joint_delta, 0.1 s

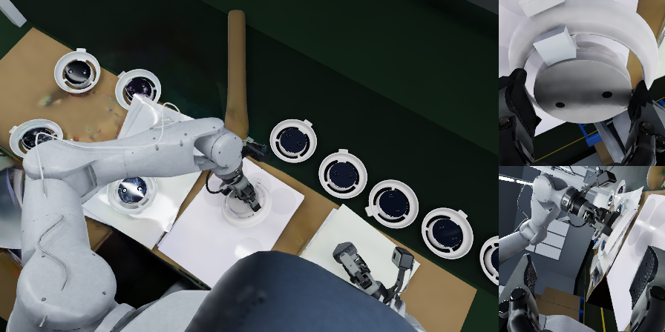R joints -93 -65 83 -88 20 -36 62, 337 -97 195, 35 93 13, 34 1 -94, 96. L joints 41 -40 -25 -95 -2 22 -67, 335 175 105, -13 -38 -92, -14 -91 39, 89. Camera 163 51 1064, 26 16 -95, 53 -85 0

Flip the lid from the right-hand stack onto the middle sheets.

R499500500500498500500501 L489485525500540518501460
